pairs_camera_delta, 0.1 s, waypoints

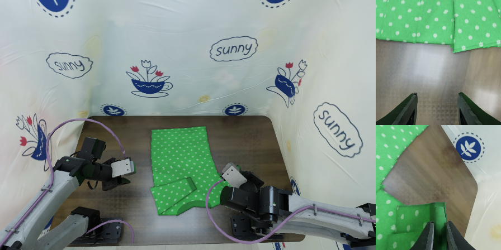R 197 178 738, 2 -37 93, 61 -74 -30, 10. L -238 201 767, 48 34 81, 28 81 -51, 38. Camera 880, 3 -56 -83

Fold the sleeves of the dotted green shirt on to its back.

R: position x=-35 y=-14 z=-30 rotation rx=+13.5 ry=+5.2 rz=-5.2 grip=-10 | L: position x=+1 y=+1 z=+0 rotation rx=+0.3 ry=+0.4 rz=+0.2 grip=+1
